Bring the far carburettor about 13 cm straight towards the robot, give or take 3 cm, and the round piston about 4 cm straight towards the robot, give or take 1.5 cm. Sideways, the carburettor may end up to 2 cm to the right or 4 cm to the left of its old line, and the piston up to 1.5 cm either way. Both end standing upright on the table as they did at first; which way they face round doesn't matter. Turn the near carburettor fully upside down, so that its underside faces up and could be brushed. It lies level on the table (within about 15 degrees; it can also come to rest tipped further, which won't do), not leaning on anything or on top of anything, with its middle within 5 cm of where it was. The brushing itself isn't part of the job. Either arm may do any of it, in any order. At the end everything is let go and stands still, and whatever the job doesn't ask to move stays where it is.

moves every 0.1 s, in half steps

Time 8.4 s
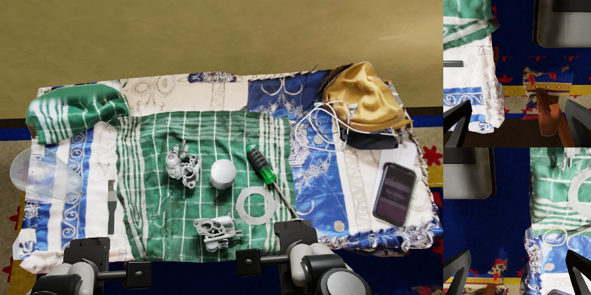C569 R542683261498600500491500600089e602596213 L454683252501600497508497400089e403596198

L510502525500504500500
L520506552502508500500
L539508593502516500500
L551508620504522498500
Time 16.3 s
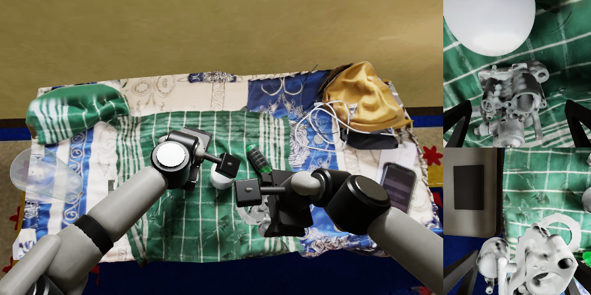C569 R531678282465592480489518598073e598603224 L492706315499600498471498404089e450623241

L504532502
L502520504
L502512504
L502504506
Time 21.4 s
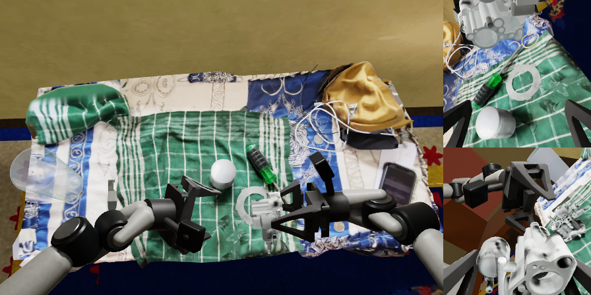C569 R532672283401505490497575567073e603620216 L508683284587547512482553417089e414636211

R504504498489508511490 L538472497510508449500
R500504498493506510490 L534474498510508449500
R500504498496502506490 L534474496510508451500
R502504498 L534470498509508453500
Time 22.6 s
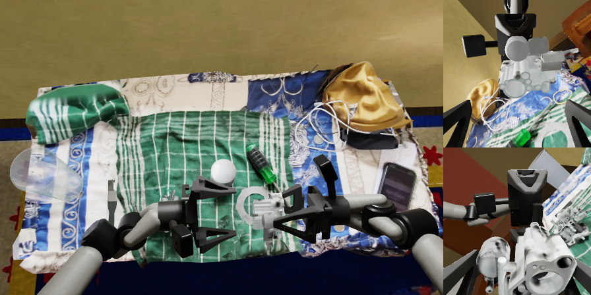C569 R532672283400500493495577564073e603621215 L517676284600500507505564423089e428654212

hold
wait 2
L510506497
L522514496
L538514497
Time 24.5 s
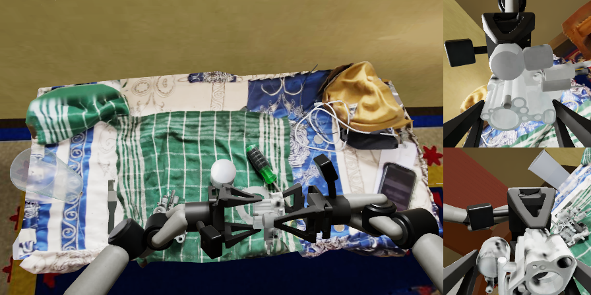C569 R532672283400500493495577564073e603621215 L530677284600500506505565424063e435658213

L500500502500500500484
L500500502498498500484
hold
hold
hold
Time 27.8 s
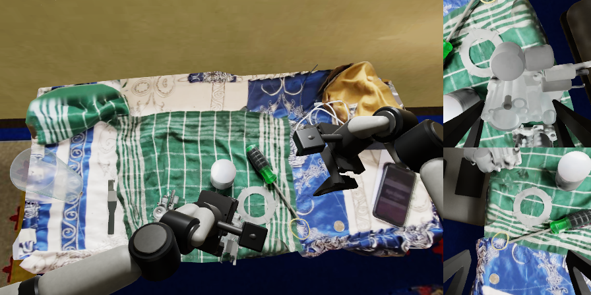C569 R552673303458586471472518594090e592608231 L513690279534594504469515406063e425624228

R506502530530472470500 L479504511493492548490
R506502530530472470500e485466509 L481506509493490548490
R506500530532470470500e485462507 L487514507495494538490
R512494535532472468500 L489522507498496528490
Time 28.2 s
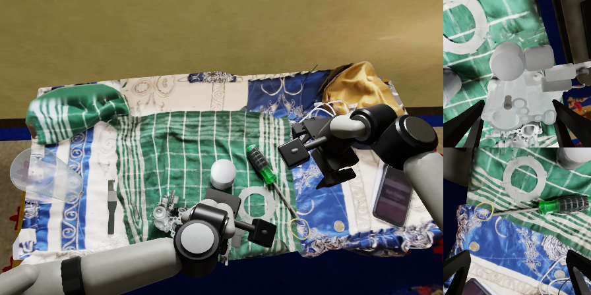C569 R554675308483597483456508589090e590603233 L509694279506600499471500404063e436618235

R512492535530476472500 L487546507499496516490
R506494529528478476500 L489562507502496506490
R503502516517484483500 L496556504
R503502510511488489500 L500546502
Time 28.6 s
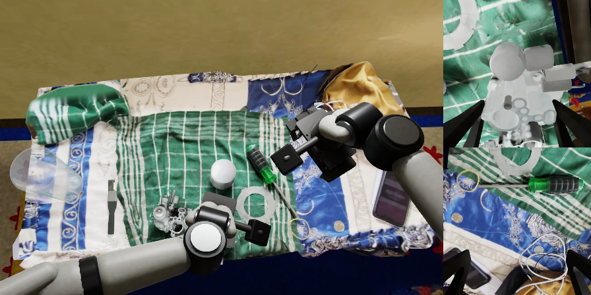C569 R555674313498600497445502584090e589600233 L507704279500600498473498404063e440622236

R505498508506494494500 L502532500
R502498504 L501518508
L499512508
L500510506
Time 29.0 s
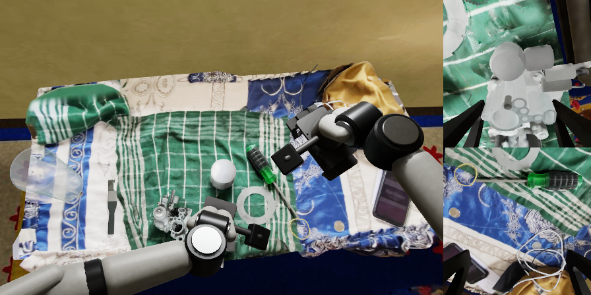C569 R555674314499600498444501583090e589600233 L507708279501600497473498404063e441625236

Re494490502 L499506508
Re494488502 L499506508
R504498504 L500504506
R498498502 L498502506
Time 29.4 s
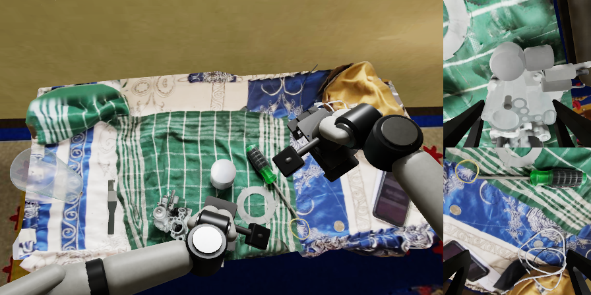C569 R556674313501600498444502583090e589599233 L508709279501600498473498404063e441625236

R498502502 L496502506
R498502500 L498502506
L498502506
L498500504
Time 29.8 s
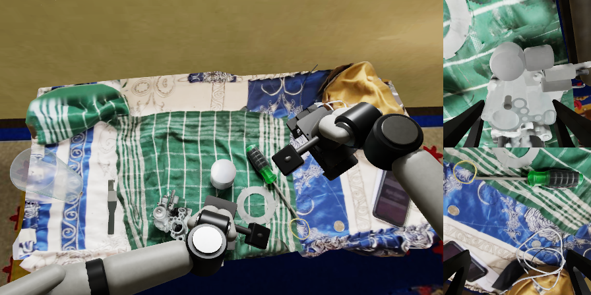C569 R555674314500600499443501582090e588599233 L507709280501600499473499404063e441625236

hold
hold
hold
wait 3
L498500500500500500522
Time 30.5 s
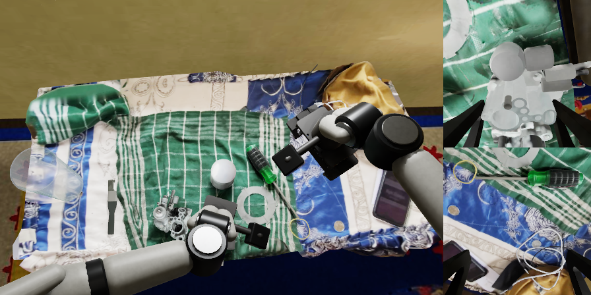C569 R555674314500600499444501583090e588599233 L507709280501600499473499404064e441625236

L500500500500500500522
L498502500500500500518
hold
hold
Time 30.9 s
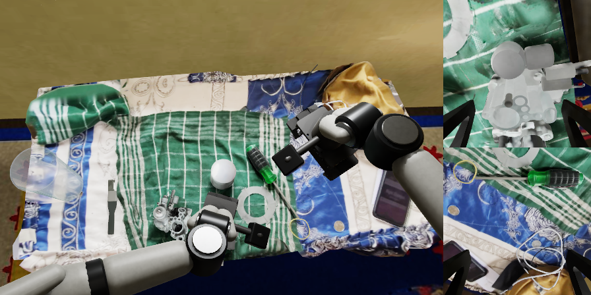C569 R555674314500600499444501583090e588599233 L507709280501600499473499404082e441625236

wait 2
R498500500 L500480500
R496502500 L500462500
R482508501 L496434500
R468516502 L492416497
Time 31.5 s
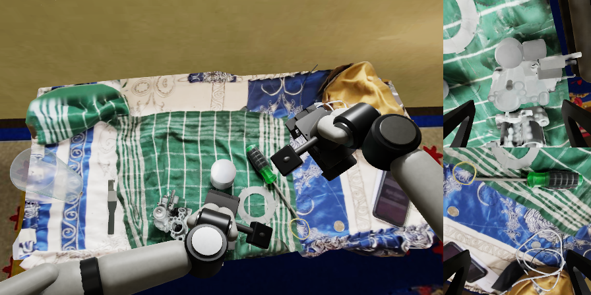C569 R554675314500600499444501583090e587599234 L508701280501600500472500404082e438620236

R434532501 L459426483498492502500
R412546502 L428446467498486502500
R394554498 L395472450498478502500
R390558496 L382482443498476502500
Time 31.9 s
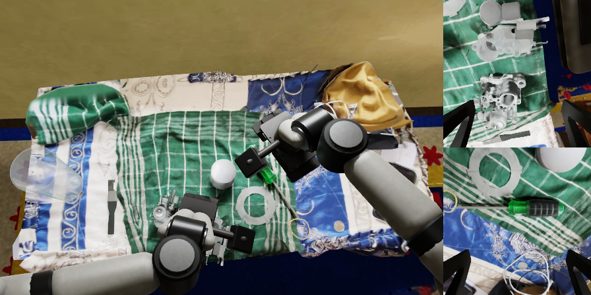C569 R537682314500600499444501583090e581604239 L494689274501600501480501402082e427612230

R396556500 L376486441498476502505
R400556501 L376488437496476502505
R408552499 L376488435498476502500
R414546498 L378486435498476502500
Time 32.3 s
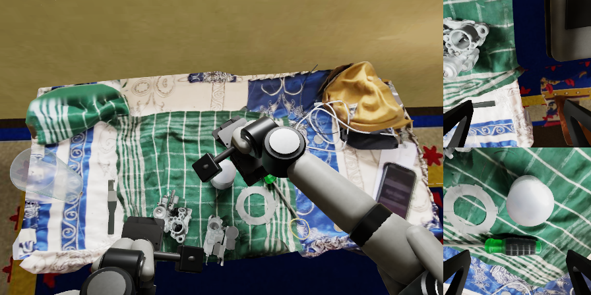C569 R518692315500600499443501582090e570612244 L472686261500600500495500400086e411604214

R440532500 L390486444498478500500
R462522499 L403488451498480500500
R484512501 L434492463498486500500e482446443
R500508502 L458496475498492500500e496454466
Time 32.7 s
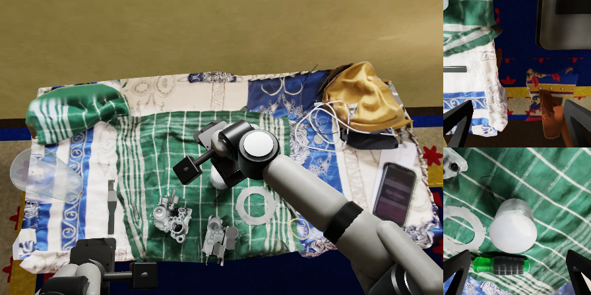C569 R511695314499600499443501582090e564615246 L456685252501600499506498400086e403595199

R504506500 L485494491
R504504500 L492494501
R504504500
R502504500
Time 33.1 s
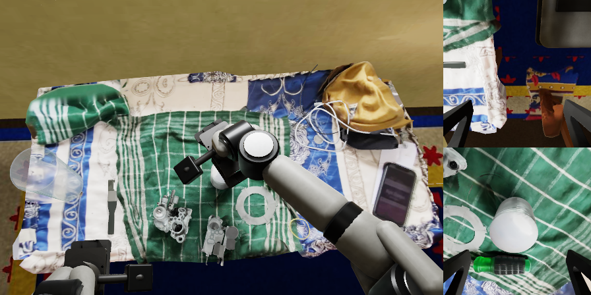C569 R511695314500600499443501582090e564615246 L455684252500600500506500400086e403593198

hold
hold
hold
hold
R504510496
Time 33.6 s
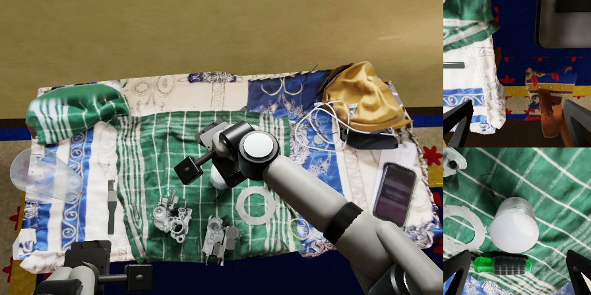C569 R512696314500600499443501582090e565616246 L455684251501600499507499400086e403593198

R506520494
R506532494
R506542494
R504546496
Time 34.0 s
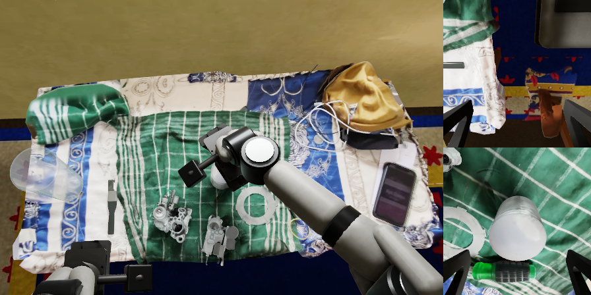C569 R514702314500600500445501583090e564618246 L455684251501600499507499400086e403593197

R496544494
R490536495
R492532497
R494522498
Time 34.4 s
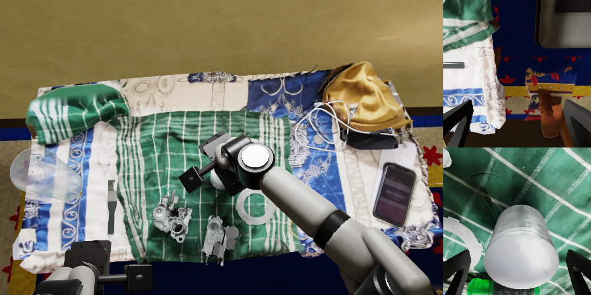C569 R514709313501600499444501583090e562622246 L455684251501600499507499400086e403593197

R494514498
R494504500
R494500500
hold
hold
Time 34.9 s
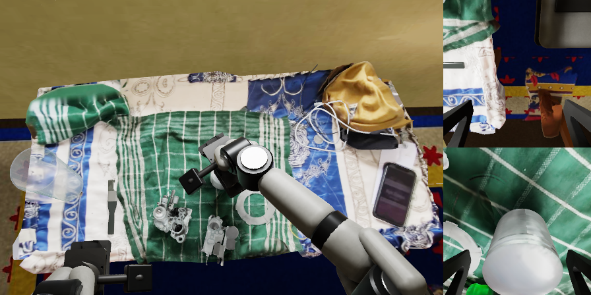C569 R513710313501600499444501583090e561623246 L455684251501600499507499400086e403593197

R496500500500498502460
R498500500500498502460
R498500500500500500465
R500500500500500500484
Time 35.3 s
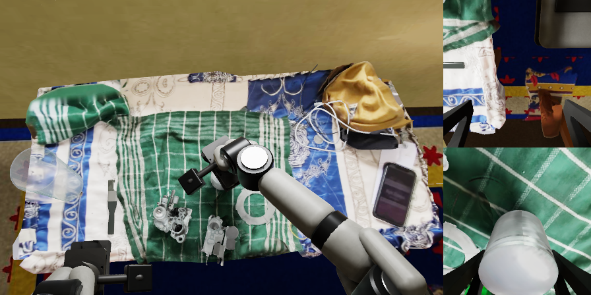C569 R513710313500600499443501582058e562623246 L455684251501600499507499400086e403593197

R500500500500500500484
R500500500500500500484
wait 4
R500494496
R501490492
R499482486
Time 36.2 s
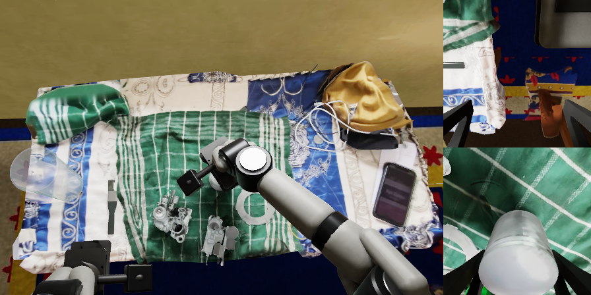C569 R512710312500600499443500582058e563623245 L455684251501600499507499400086e403593197

R506482478
R506482478
R506488478
R504496476
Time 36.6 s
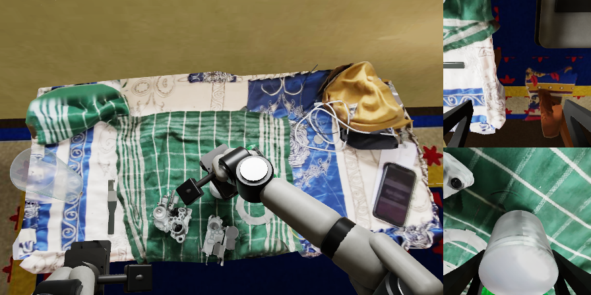C569 R512708307500600499443501582058e567621244 L455684251501600499507499400086e403593197

R504502476
R503502484
R503502490
R500504496
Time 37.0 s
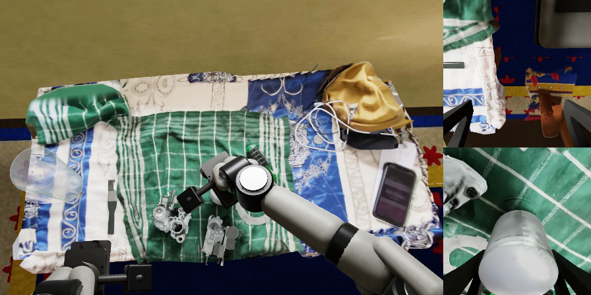C569 R513709304500600499442501582058e569621243 L455684251501600499507499400086e403593197

R498506500
R500502502
hold
hold
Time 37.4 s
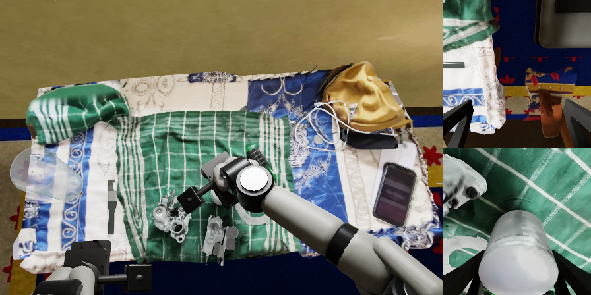C569 R513710304501600499443501582058e569621243 L455684251501600499507499400086e403593197

hold
R498498500500500500521
R500498500500500500521
R500500500500502500518
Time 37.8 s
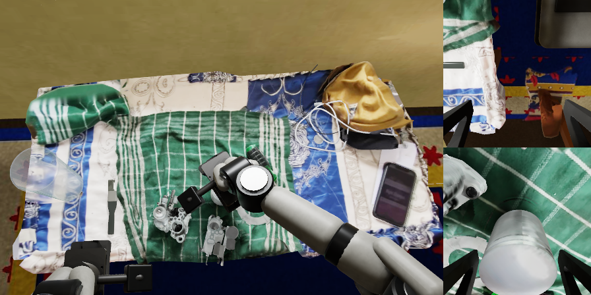C569 R513710304500600499443501582076e569621243 L455684251501600499507499400086e403593197

hold
hold
hold
hold
R500480500
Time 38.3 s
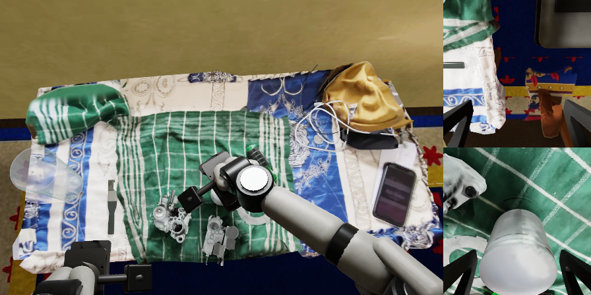C569 R513710303500600499444501583077e569621243 L455684251501600499507499400086e403593197

R500460500
R508432499
R526418496
R565432483500500496505
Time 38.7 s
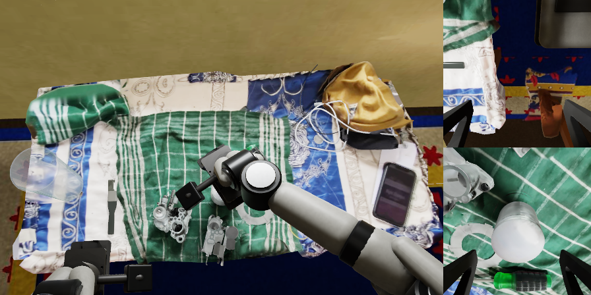C569 R513697303498600500443499582078e574614241 L455684251501600499507499400086e403593197

R596452471500500496505
R623472461498502496507
R625474461498502498505
R607472466500500498506
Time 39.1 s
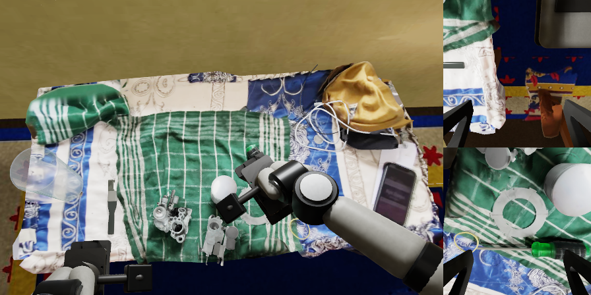C569 R535691295500600499444501583086e588604232 L455684251501600499507499400086e403593197

R594472473
R566482479
R541490483
R517494491
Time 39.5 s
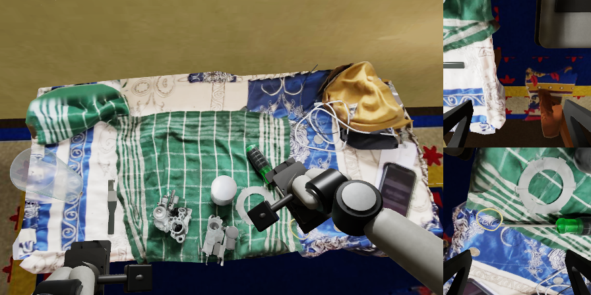C569 R547688292501600500445501583088e594598225 L455684251501600499507499400086e403593197

R502496494
hold
R496498498
R496498498
R496498498
hold
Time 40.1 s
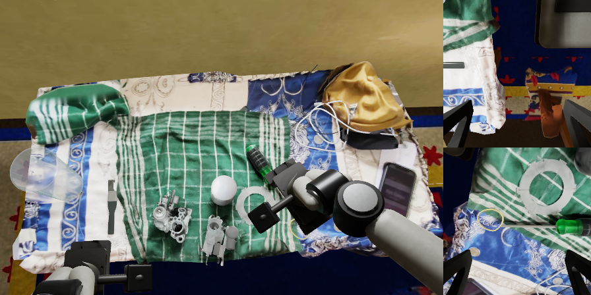C569 R546687291501600500444501583088e595598225 L455684251501600499507499400086e403593197

hold
hold
hold
hold
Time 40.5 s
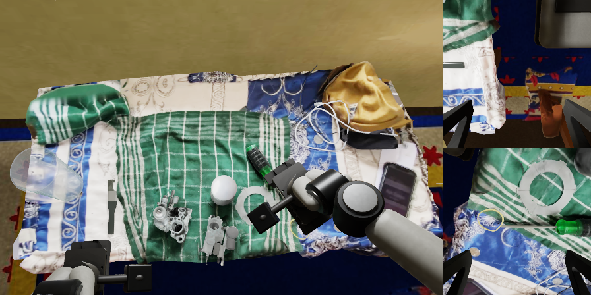C569 R546687291500600499444501583088e595598225 L455684251501600499507499400086e403593197

hold
hold
hold
hold
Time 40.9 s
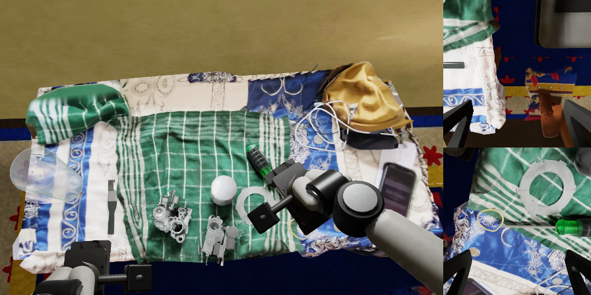C569 R546687291500600499444501583088e595598225 L455684251501600499507499400086e403593197

hold
hold
hold
hold
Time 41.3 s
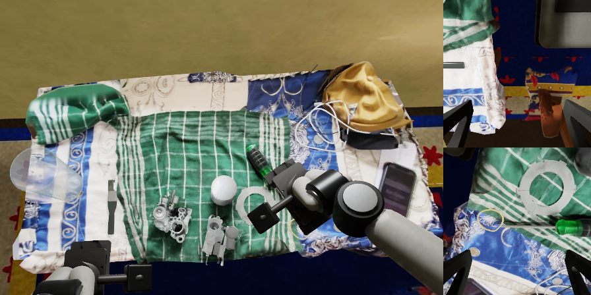C569 R546687291500600499444501583088e595598225 L455684251501600499507499400086e403593197

done
